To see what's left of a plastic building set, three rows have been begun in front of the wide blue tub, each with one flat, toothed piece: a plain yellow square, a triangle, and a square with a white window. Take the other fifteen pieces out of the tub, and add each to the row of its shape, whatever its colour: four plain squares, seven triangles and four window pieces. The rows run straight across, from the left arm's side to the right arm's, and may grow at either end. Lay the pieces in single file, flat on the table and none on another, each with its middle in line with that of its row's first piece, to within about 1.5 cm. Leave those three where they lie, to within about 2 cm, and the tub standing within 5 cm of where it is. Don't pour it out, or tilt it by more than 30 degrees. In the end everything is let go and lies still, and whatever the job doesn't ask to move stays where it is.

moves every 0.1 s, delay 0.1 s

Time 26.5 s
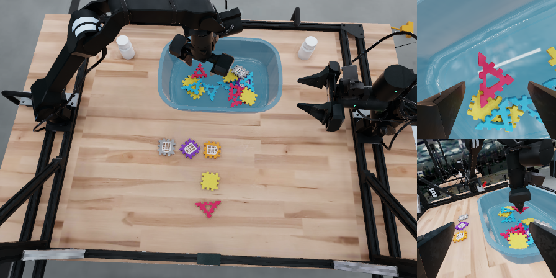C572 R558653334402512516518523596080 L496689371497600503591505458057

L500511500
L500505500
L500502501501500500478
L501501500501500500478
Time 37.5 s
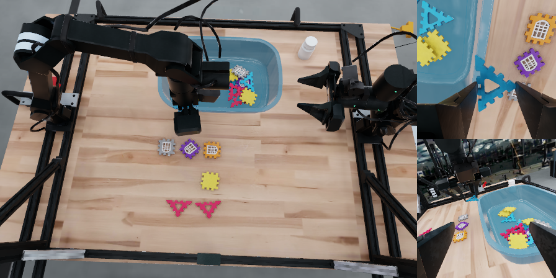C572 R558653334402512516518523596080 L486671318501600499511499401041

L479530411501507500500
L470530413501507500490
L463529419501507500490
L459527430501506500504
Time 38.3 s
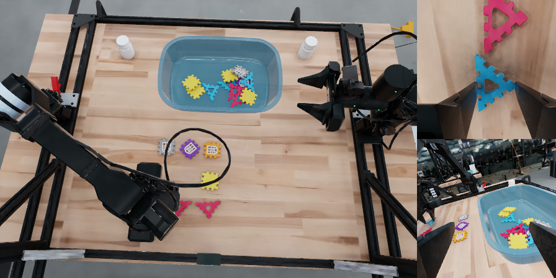C572 R558653334402512516518523596080 L462690265501600501495501400041

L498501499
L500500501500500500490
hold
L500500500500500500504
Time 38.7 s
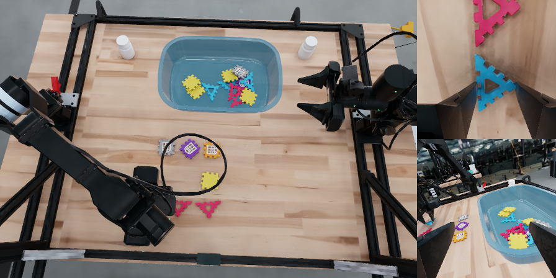C572 R558653334402512516518523596080 L462690265501600501495501400041

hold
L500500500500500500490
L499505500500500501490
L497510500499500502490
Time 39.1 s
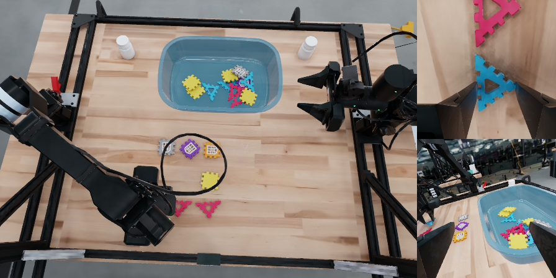C572 R558653334402512516518523596080 L462691265501600501495501400041

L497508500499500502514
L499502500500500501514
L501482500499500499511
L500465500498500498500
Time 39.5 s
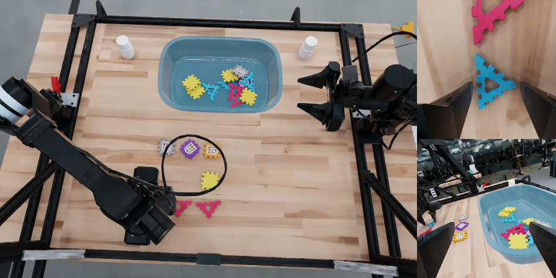C572 R558653334402512516518523596080 L461691265500600500495500400053

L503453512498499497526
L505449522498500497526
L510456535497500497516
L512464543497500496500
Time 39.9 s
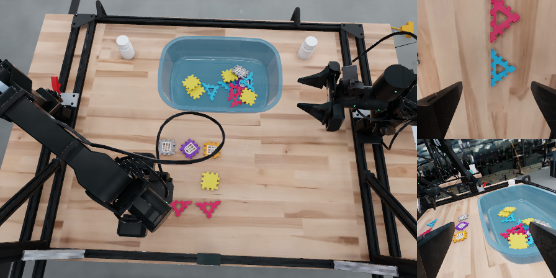C572 R558653334402512516518523596080 L463671273504600497496497400079

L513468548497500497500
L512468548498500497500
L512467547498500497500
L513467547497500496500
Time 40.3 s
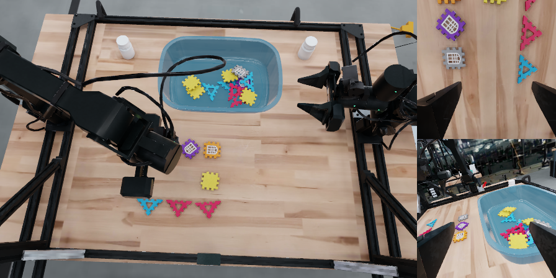C572 R558653334402512516518523596080 L469659293509599493496494400079

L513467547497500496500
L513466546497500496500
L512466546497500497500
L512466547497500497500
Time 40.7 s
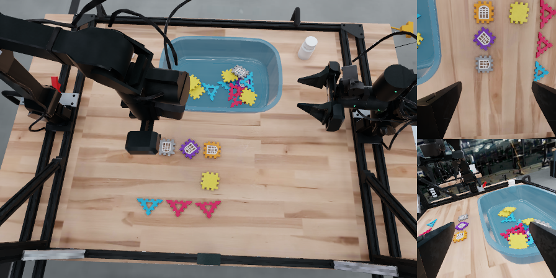C572 R558653334402512516518523596080 L474645311514598489496489401079

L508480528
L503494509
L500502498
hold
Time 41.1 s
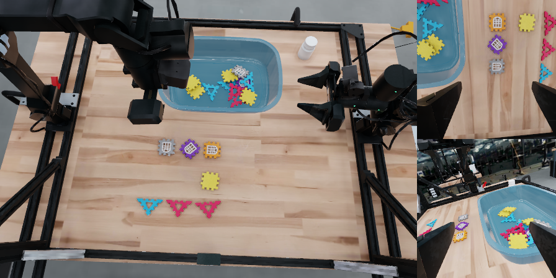C572 R558653334402512516518523596080 L476640318515598487495488401079

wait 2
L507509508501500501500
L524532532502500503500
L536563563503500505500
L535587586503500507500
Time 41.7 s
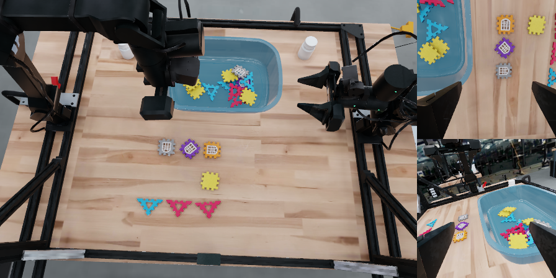C572 R558653334402512516518523596080 L484652330511599489496489401079

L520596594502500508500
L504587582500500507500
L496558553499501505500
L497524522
